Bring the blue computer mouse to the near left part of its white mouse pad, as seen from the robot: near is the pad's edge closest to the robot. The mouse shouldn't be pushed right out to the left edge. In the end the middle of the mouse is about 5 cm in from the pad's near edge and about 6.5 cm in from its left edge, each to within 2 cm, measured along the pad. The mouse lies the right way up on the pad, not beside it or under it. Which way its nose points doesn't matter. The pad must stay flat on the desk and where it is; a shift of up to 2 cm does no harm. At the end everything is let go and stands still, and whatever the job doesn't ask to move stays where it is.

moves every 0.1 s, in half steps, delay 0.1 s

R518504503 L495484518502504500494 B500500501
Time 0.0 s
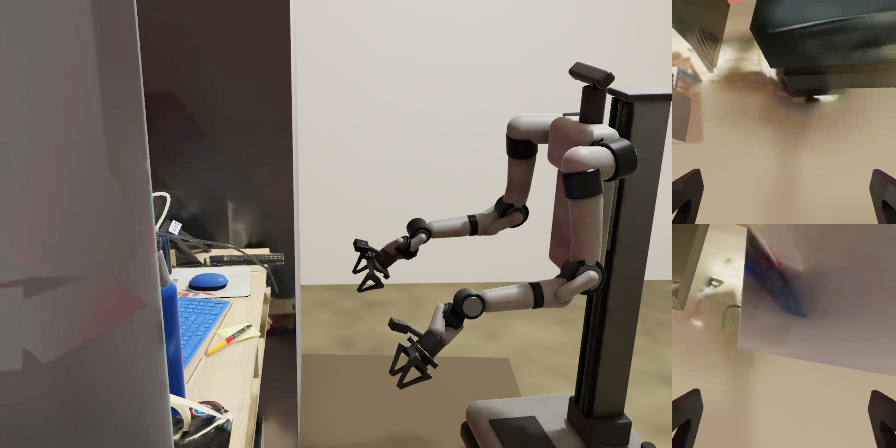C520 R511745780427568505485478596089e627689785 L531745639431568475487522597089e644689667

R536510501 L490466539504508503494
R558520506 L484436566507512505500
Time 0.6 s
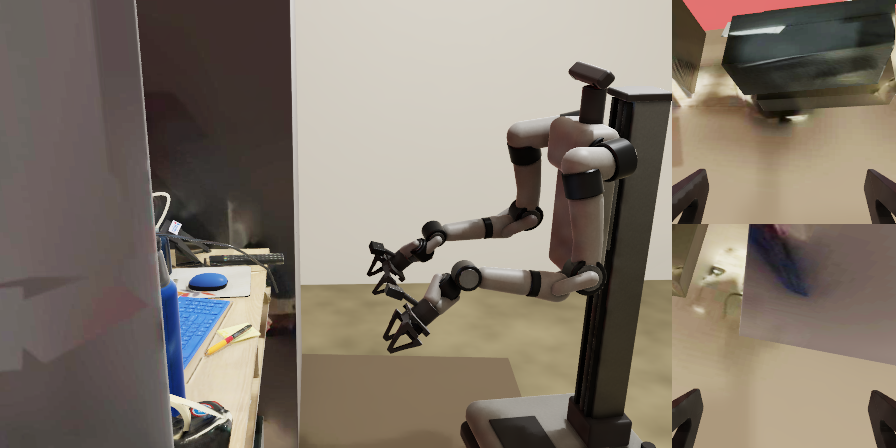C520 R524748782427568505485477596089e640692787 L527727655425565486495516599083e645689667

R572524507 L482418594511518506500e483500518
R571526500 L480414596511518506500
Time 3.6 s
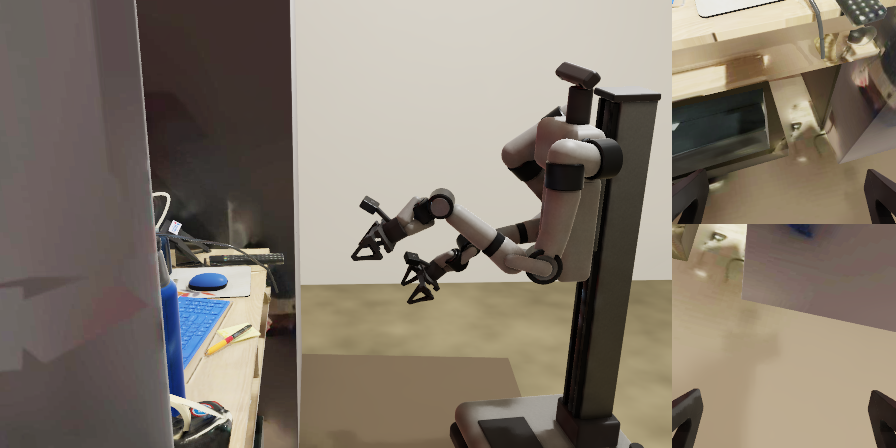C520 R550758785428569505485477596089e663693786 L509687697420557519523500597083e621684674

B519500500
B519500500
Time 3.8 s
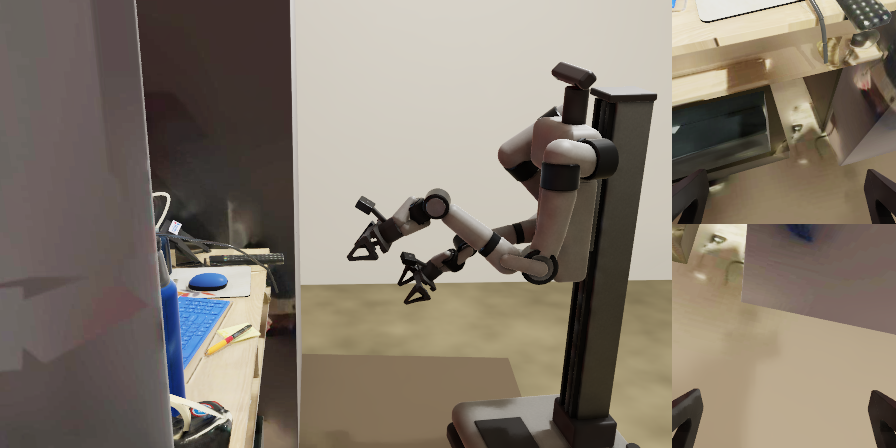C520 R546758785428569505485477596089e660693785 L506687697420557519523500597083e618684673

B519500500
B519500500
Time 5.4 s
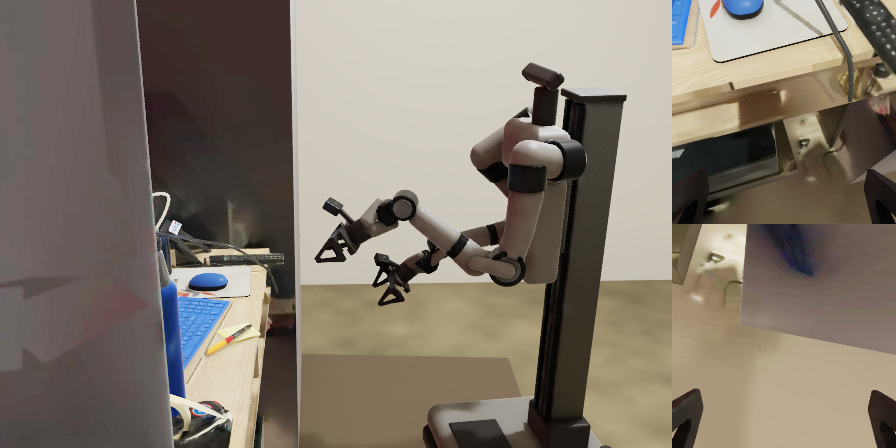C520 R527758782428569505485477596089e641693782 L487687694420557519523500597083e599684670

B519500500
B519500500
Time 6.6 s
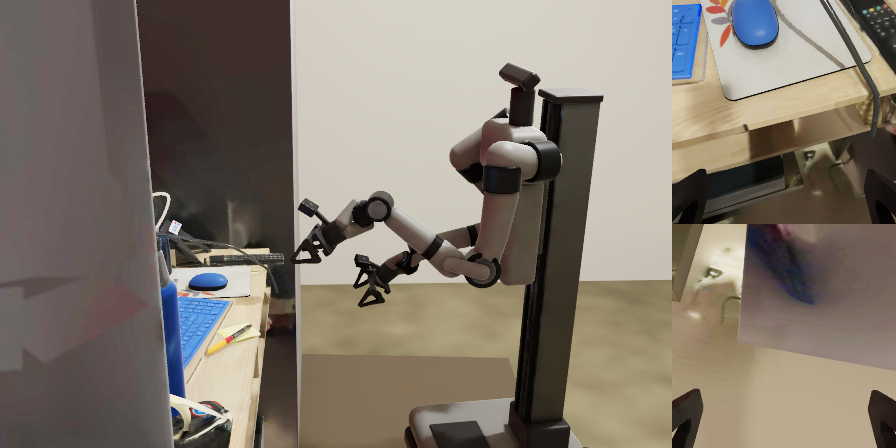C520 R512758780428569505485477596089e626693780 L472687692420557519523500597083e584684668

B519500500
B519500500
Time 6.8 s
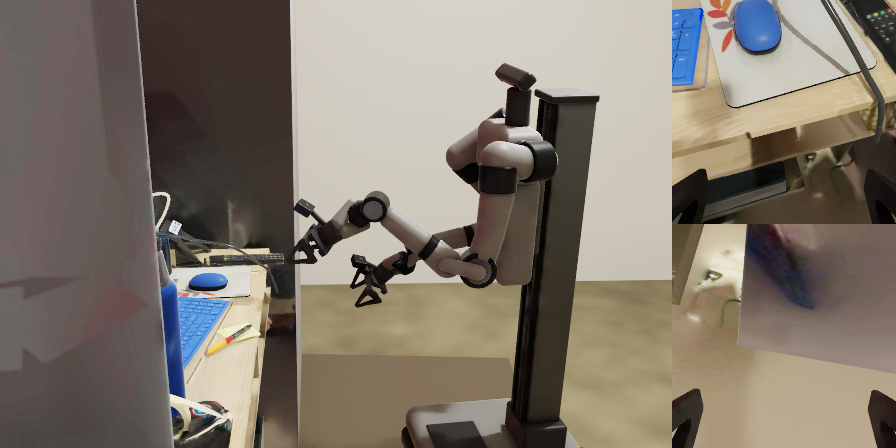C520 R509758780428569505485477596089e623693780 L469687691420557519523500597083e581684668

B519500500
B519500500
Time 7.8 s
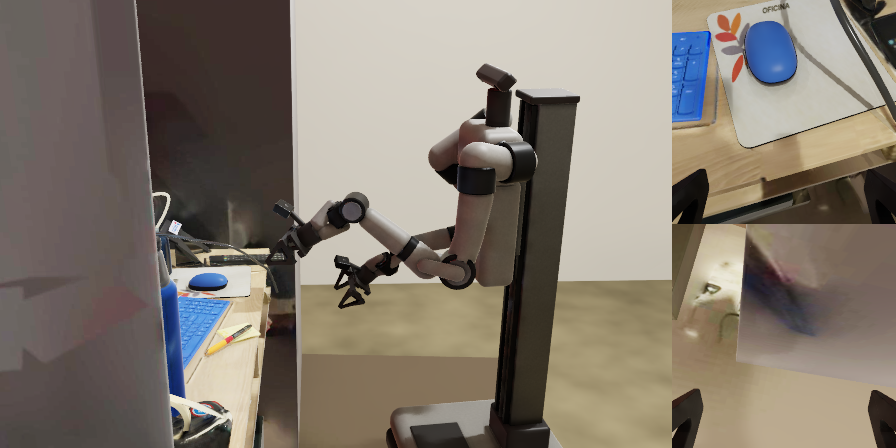C520 R496758778428569505485477596089e610693778 L456687690420557519523500597083e568684666

B519500500
B519500500
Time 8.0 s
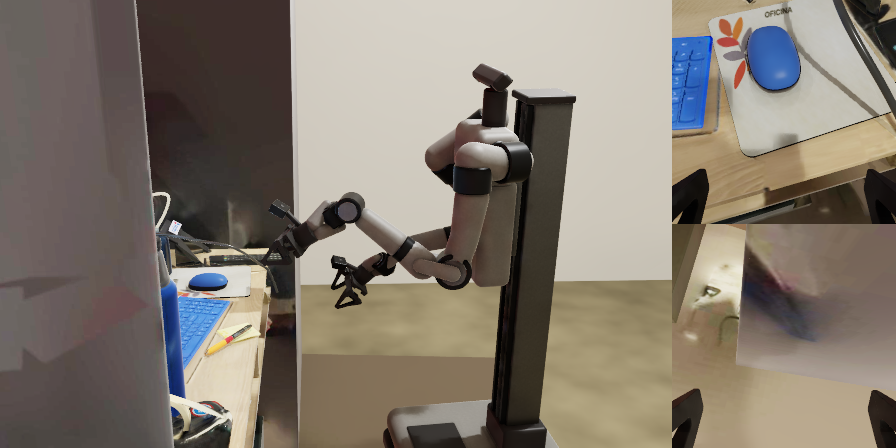C520 R494758777428569505485477596089e608693778 L454687689420557519523500597083e566684665

B519500500
B519500500
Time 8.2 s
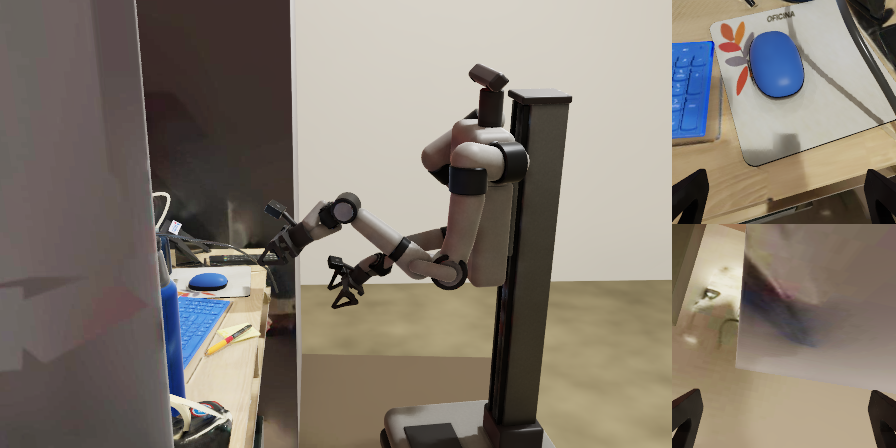C520 R491758777428569505485477596089e605693777 L451687689420557519523500597083e563684665

B519500500
B519500500
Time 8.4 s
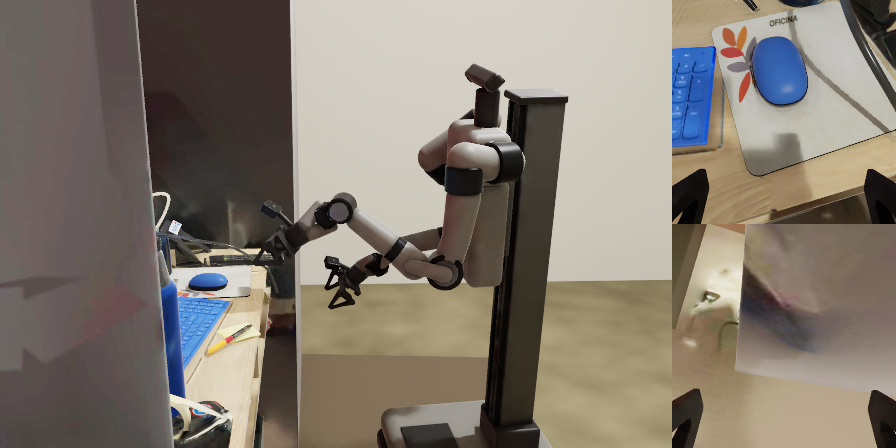C520 R489758777428569505485477596089e603693777 L449687689420557519523500597083e561684665

B519500500
B515500500
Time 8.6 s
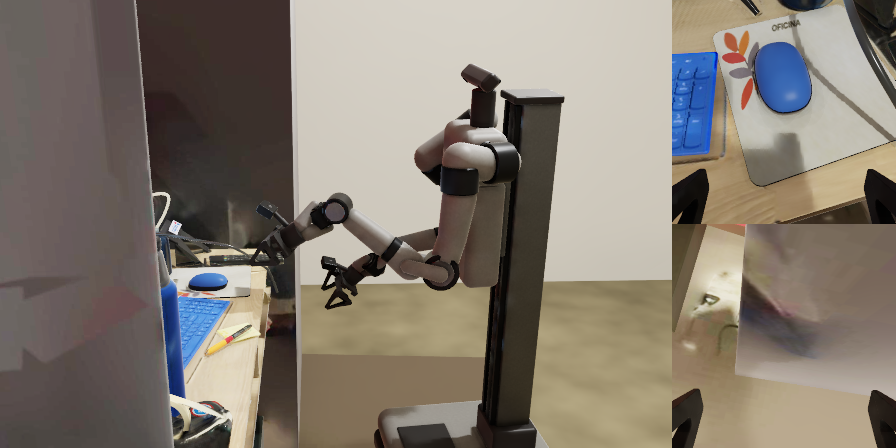C520 R487758776428569505485477596089e601693777 L447687688420557519523500597083e559684664

B510500500
hold
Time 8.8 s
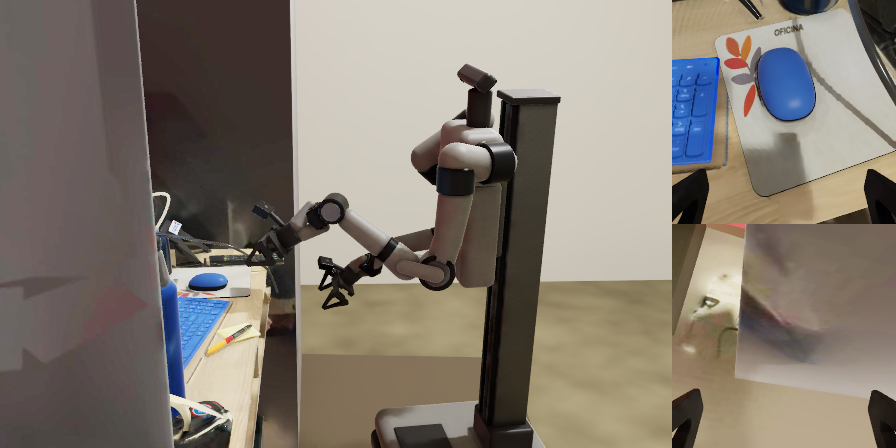C520 R484758776428569505485477596089e598693776 L444687688420557519523500597083e556684664

hold
hold
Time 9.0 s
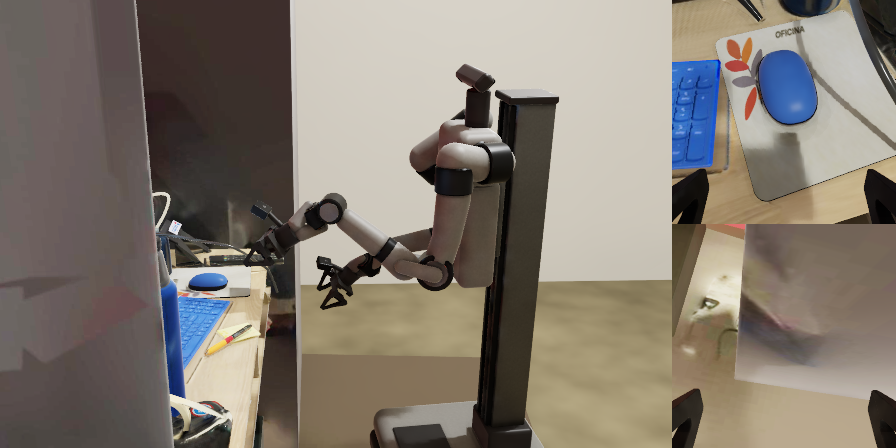C520 R484758776428569505485477596089e597693776 L443687688420557519523500597083e555684664

hold
L488512500500502500500
L475524502500504500500
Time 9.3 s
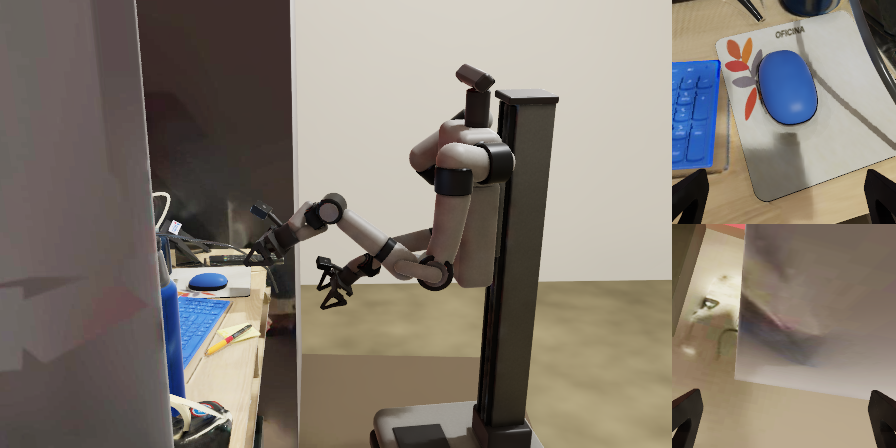C520 R483758776428569505485477596089e597693776 L443687688420557519523500597083e555684664

L461536506500508500500
L452540509500510500500
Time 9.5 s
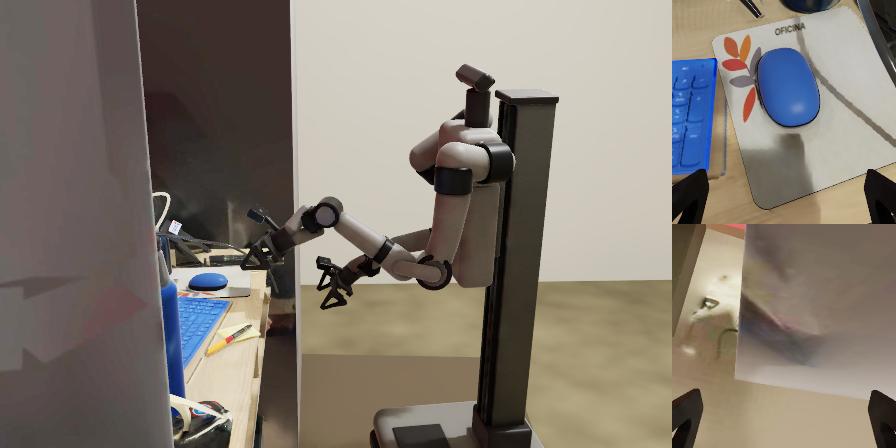C520 R483758776428569505485477596089e597693776 L440691688421558520525500597083e554684664

L452538507500510502500
L458534508500508502500
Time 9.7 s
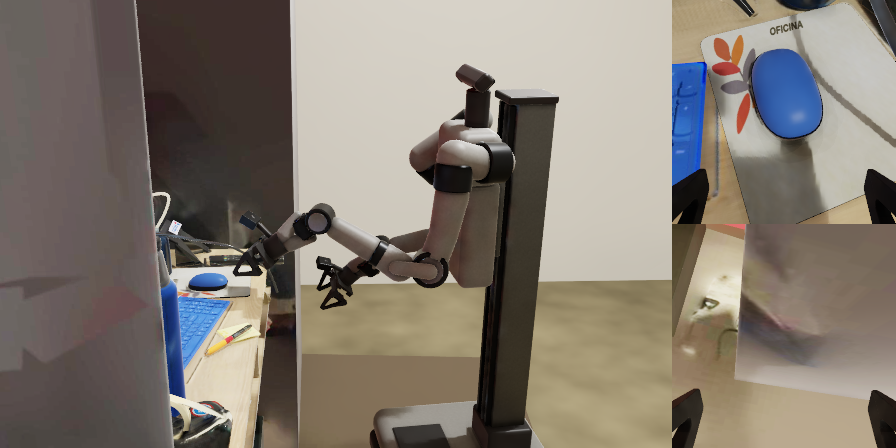C520 R483758776428569505485477596089e597693776 L436695689422558523527500596083e552682663

L469522508500508502500
L475514508500506500500
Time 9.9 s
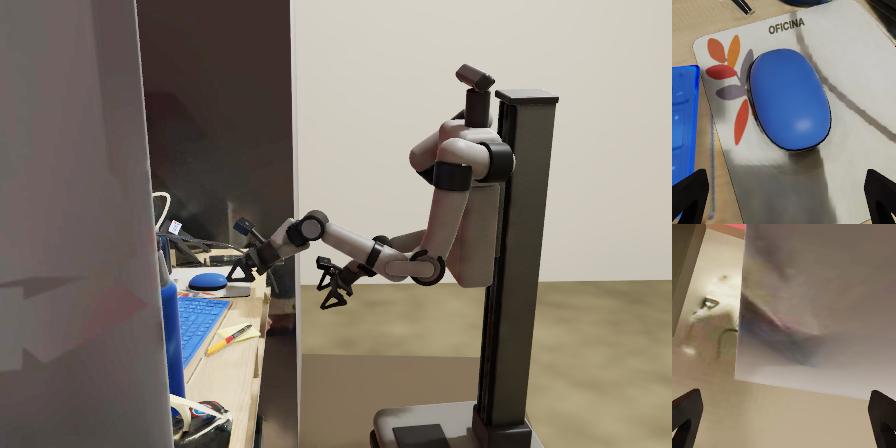C520 R483758776428569505485477596089e597693776 L432699689422558524529500596083e550680663

L483504506
L489502504
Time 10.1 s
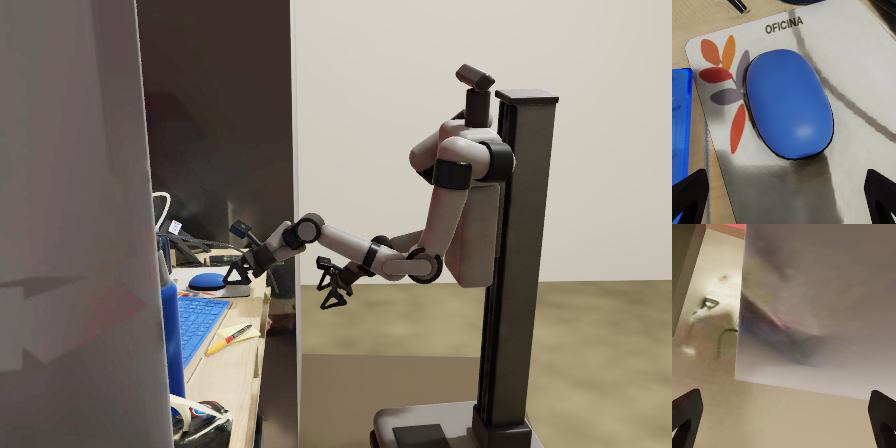C520 R483758776428569505485477596089e597693776 L430700690423558525531500595083e549679663

L493500503
L496500501
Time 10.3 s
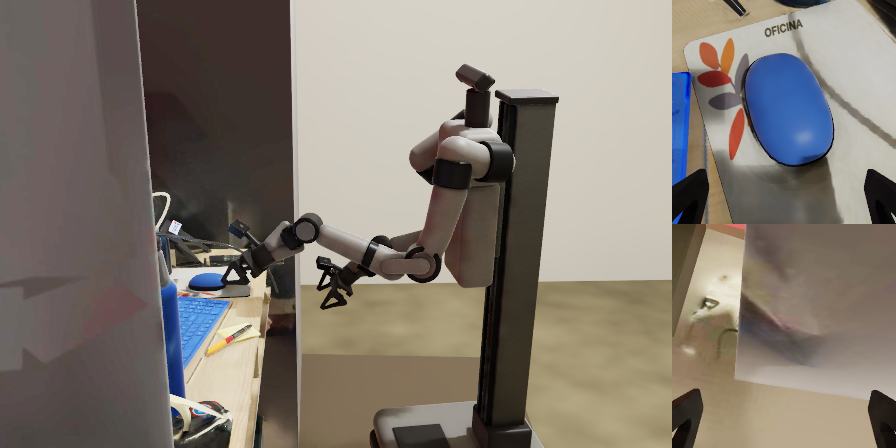C520 R483758776428569505485477596089e597693776 L429700690423558525531500595083e548679663

L498498502
L498498502
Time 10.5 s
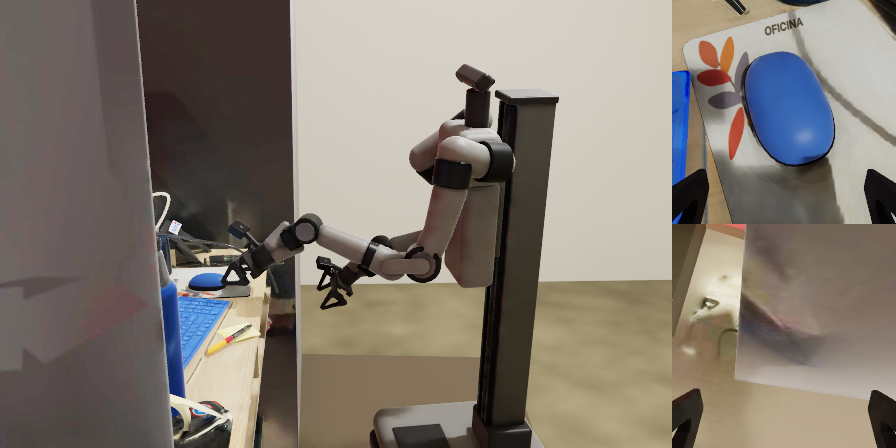C520 R483758776428569505485477596089e597693776 L429701690423558525531500595083e548679663

hold
L498498502
hold
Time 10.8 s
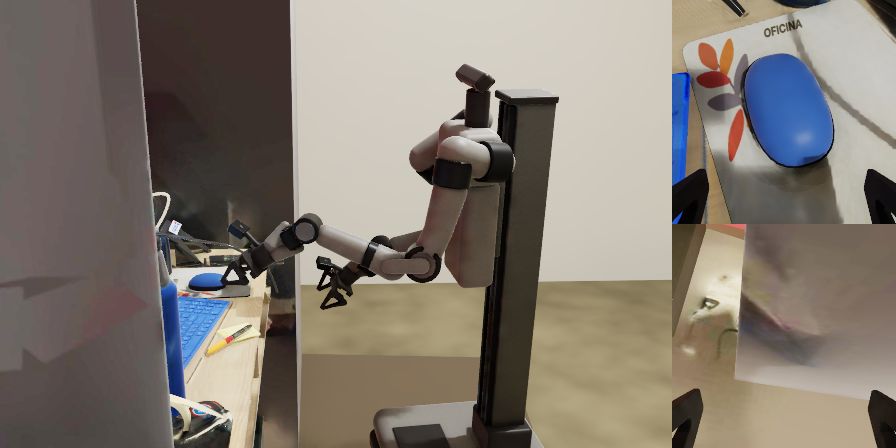C520 R483758776428569505485477596089e597693776 L429700690423558525531500595083e548679663

hold
hold
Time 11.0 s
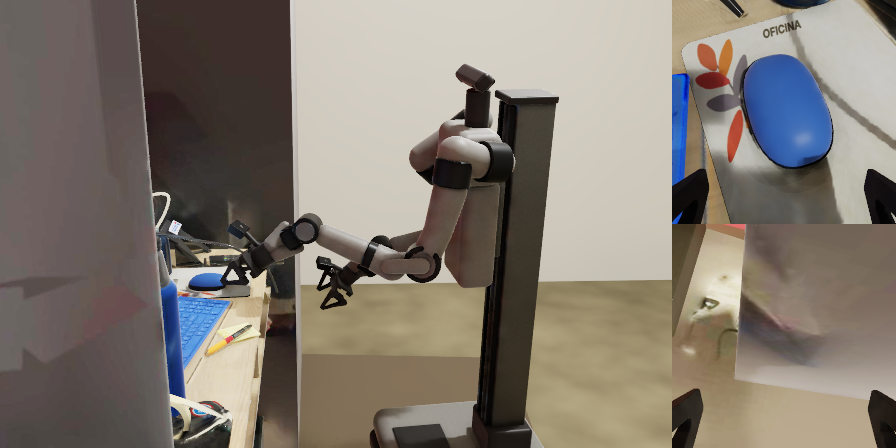C520 R483758776428569505485477596089e597693776 L429700690423558526531500595083e548679663

L477516507500502502500
L456532514
L450534521
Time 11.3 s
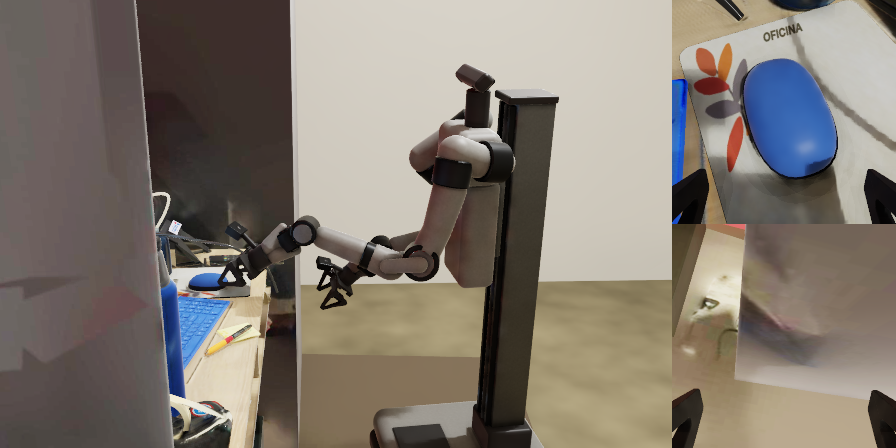C520 R483758776428569505485477596089e597693776 L426703691422557526532500595083e546678664

L452518523
L465504519
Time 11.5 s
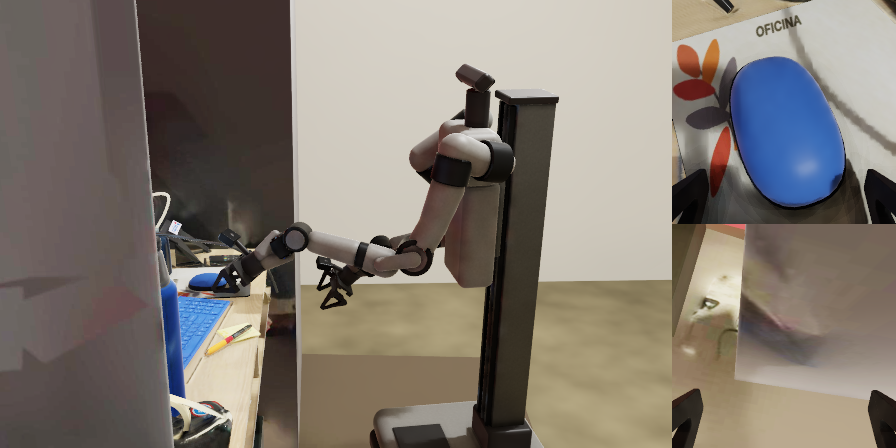C520 R483758776428569505485477596089e597693776 L422707693423558526533500594083e542675667

L470498512
L474502510
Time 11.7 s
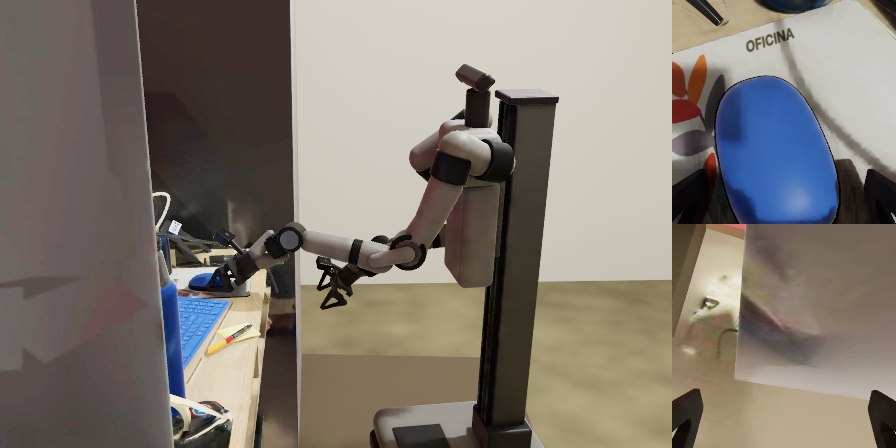C520 R483758776428569505485477596089e597693776 L418708695423557527533500594083e539673669

L483502508
L491496505502500500469
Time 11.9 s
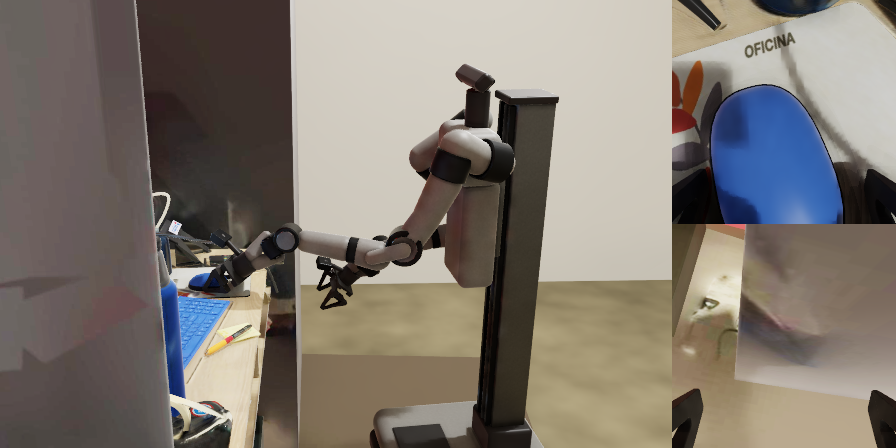C520 R483758776428569505485477596089e597693776 L416709696423558527533500594083e538671670

L496496497502498500469
L499500496502498500481
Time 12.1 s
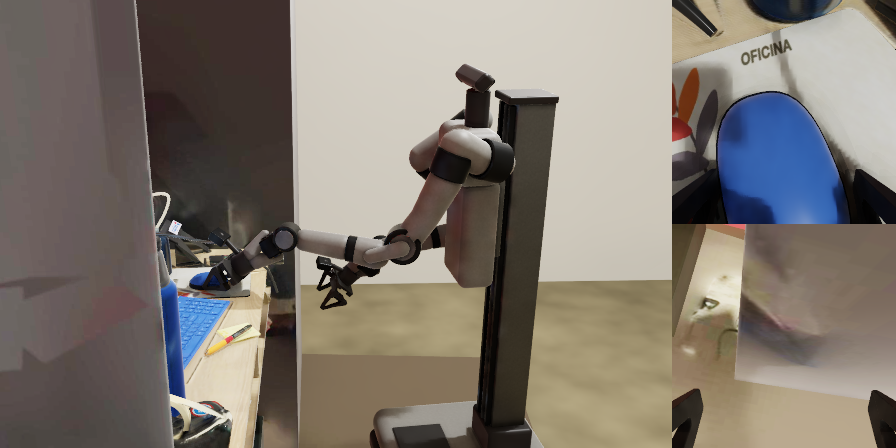C520 R483758776428569505485477596089e597693776 L416708697423557527533500594071e537671671

L499500496502498500488
L499500496500498500488
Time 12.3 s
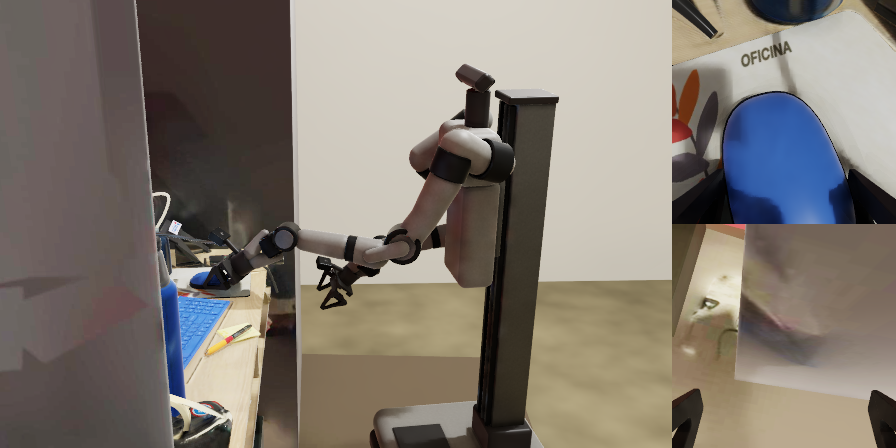C520 R483758776428569505485477596089e597693776 L416708697422557527533500594064e537671671

L498500498500500500488
L502492500
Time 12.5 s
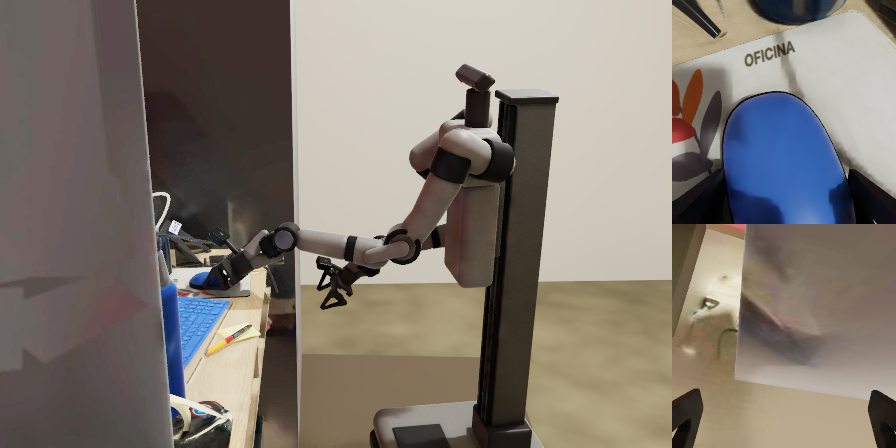C520 R483758776428569505485477596089e597693776 L415708696422557527533500594064e537671671

L506484499
L514476500
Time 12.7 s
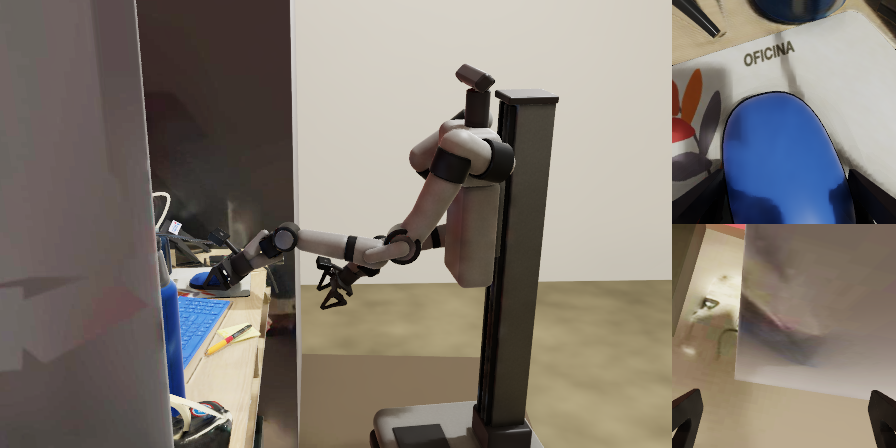C520 R483758776428569505485477596089e597693776 L416707697422557527533500595064e537671671

L518474499
L514486500
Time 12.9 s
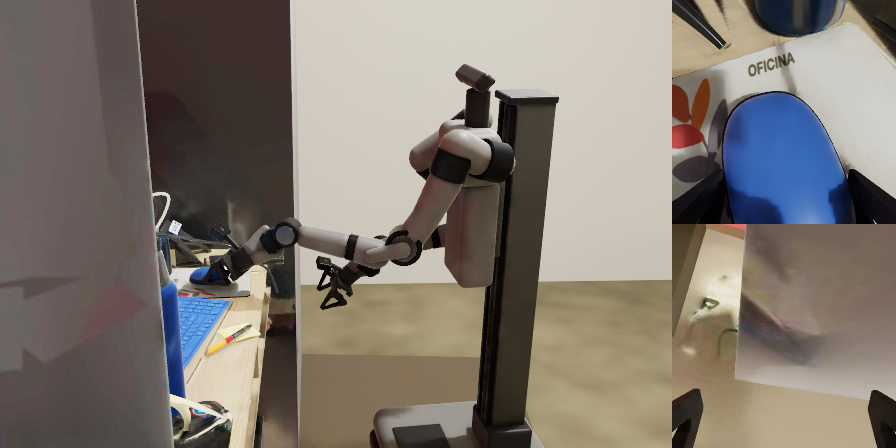C520 R483758776428569505485477596089e597693776 L416703696422556527533500595064e538671670

L508502499
L507508497
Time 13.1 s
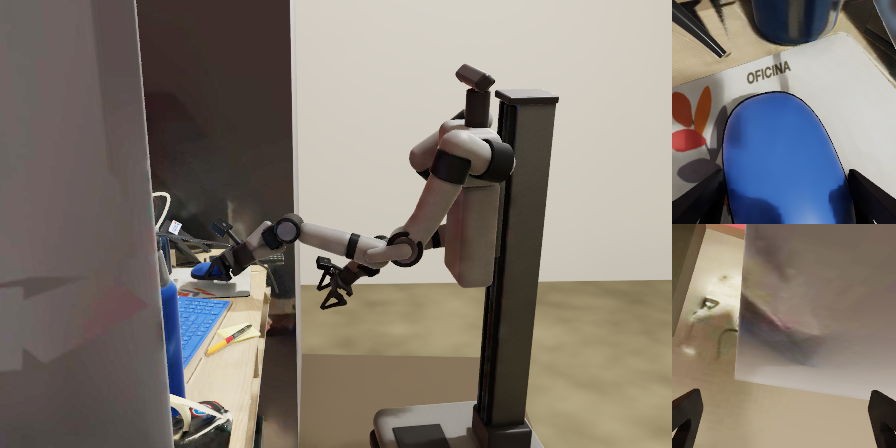C520 R483758776428569505485477596089e597693776 L417702697422556527533500594064e538672670

L504504499
L504502499
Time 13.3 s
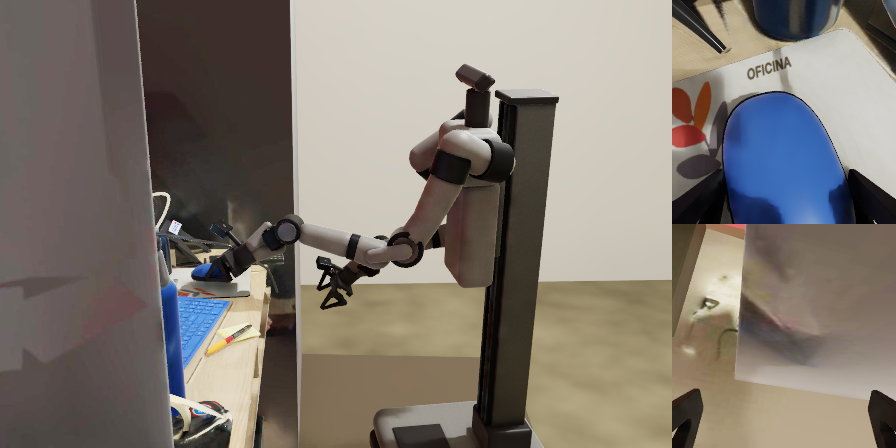C520 R483758776428569505485477596089e597693776 L417702696422556527533500594064e538672670

L504502499
hold
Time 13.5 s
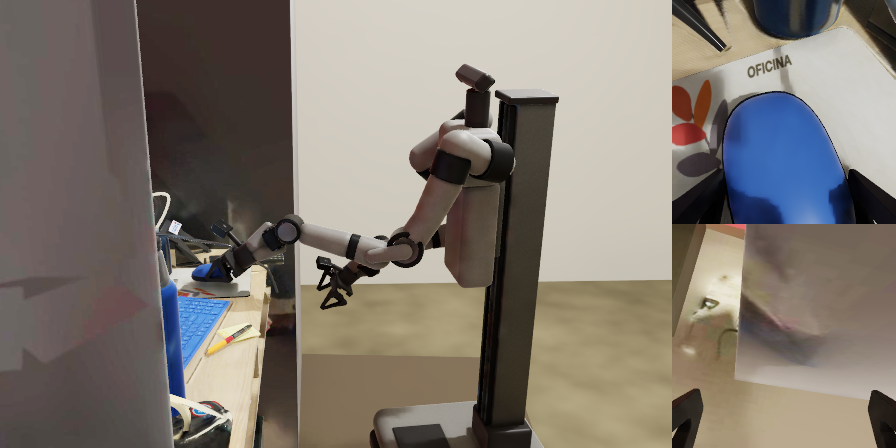C520 R483758776428569505485477596089e597693776 L417702696422556527533500595064e538672669

hold
hold
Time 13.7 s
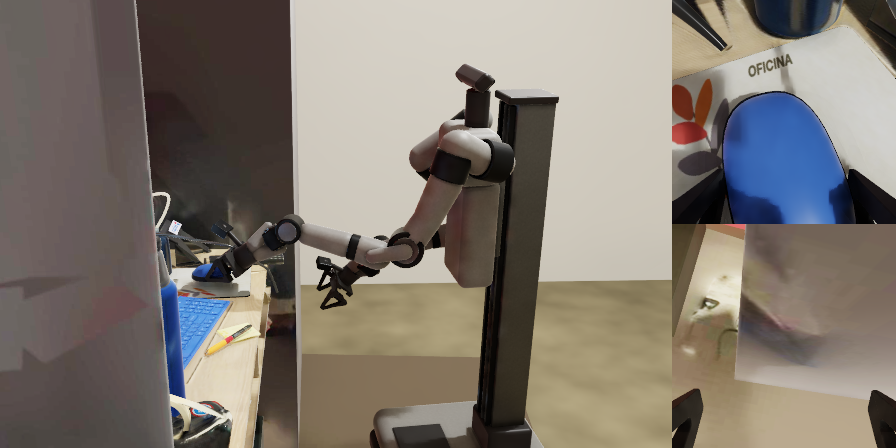C520 R483758776428569505485477596089e597693776 L418702696422557527533500595064e539672669

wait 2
L514500500
L531500498
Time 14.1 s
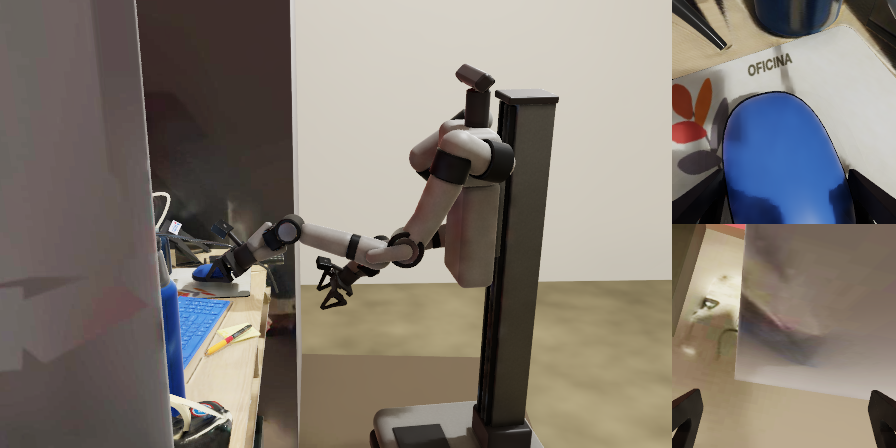C520 R483758776428569505485477596089e597693776 L418702696422557527533500595064e539672669

L549510497
L557522494500498498490
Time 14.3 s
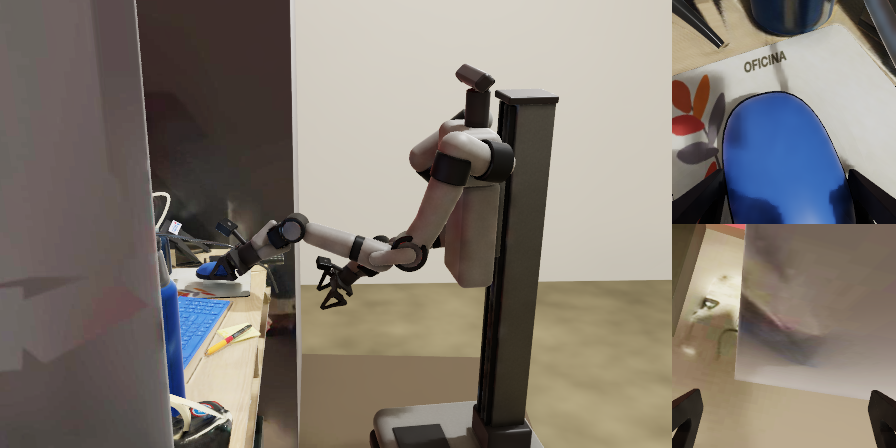C520 R483758776428569505485477596089e597693776 L421701696422556527533500594064e542675668

L547532495
L531534496
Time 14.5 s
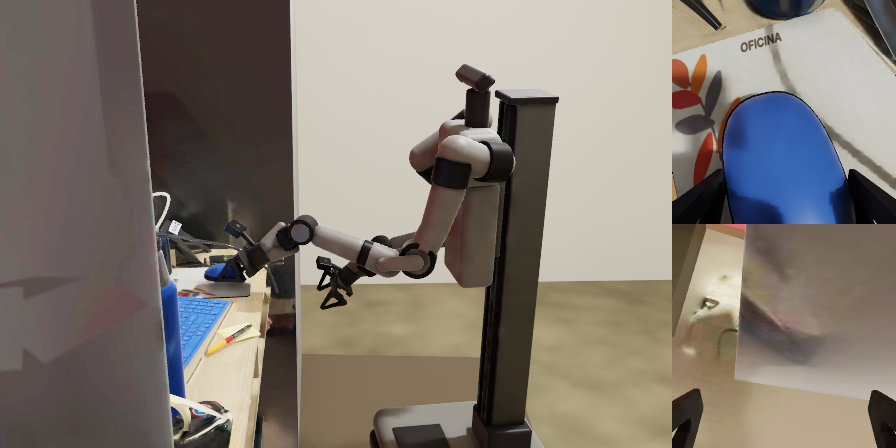C520 R483758776428569505485477596089e597693776 L427703696422556527532500595064e546679667

L515526496
L504514499
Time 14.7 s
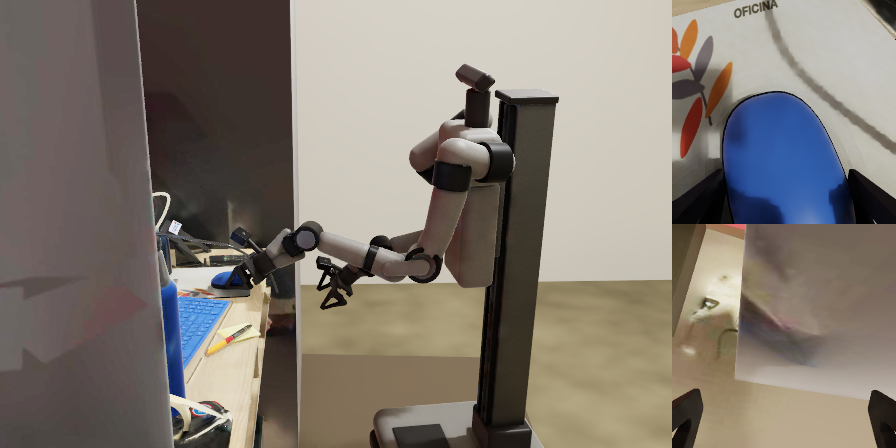C520 R483758776428569505485477596089e597693776 L430708696423558526532499595064e549681666

L500510500
L500508500
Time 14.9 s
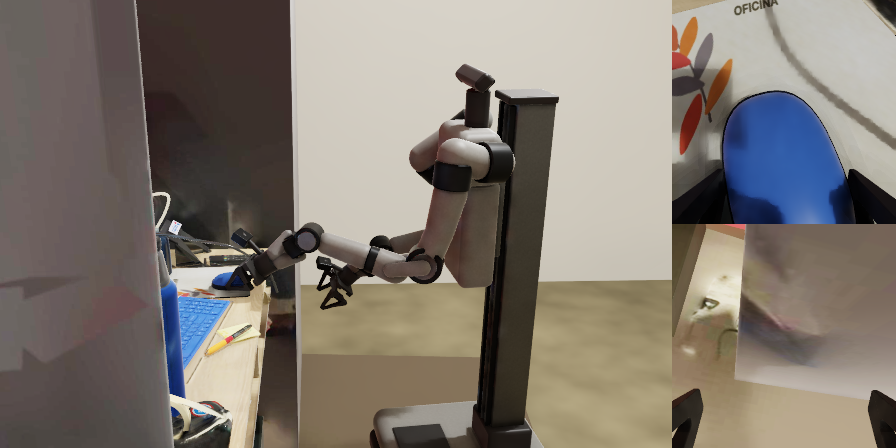C520 R483758776428569505485477596089e597693776 L430708696422557526532499595064e549681666

L500506500
L498506498
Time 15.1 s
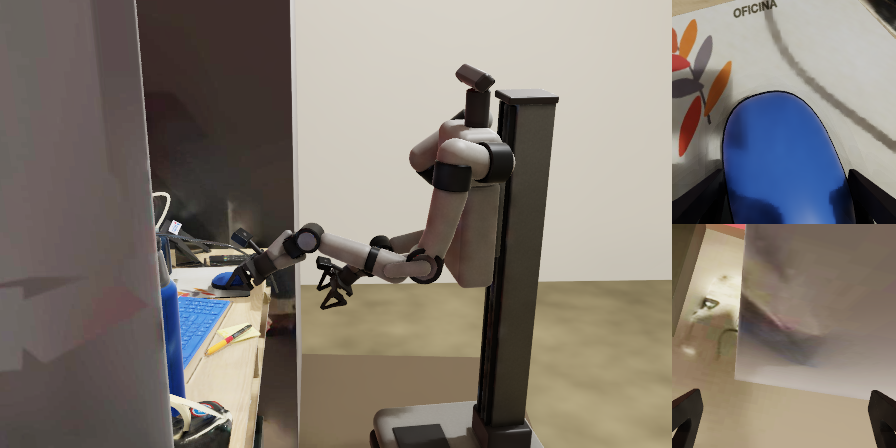C520 R483758776428569505485477596089e597693776 L430708696422557527532499595064e550681666

hold
hold
